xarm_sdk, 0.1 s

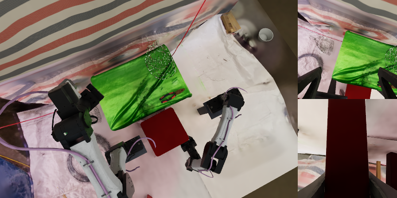R -118 -61 153, 74 -7 -67, -4 99 -16, 45. L 263 309 752, 53 -1 -85, 24 -96 16, 89. Camera 51 138 1387, 15 -8 -99, -44 -90 0
right.set_servo_cartesian([-118.3, -60.5, 153.3, -166.9, 46.3, -167.9])
right.set_gripper_position(426)
left.set_servo_cartesian([263.4, 309.2, 751.8, 169.4, -30.1, 19.7])
left.set_gripper_position(843)

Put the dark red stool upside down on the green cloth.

right.set_servo_cartesian([-146.3, -66.5, 208.3, -171.1, 49.8, -171.0])
right.set_gripper_position(0)
left.set_servo_cartesian([263.4, 309.0, 751.8, 169.4, -30.1, 19.7])
left.set_gripper_position(850)
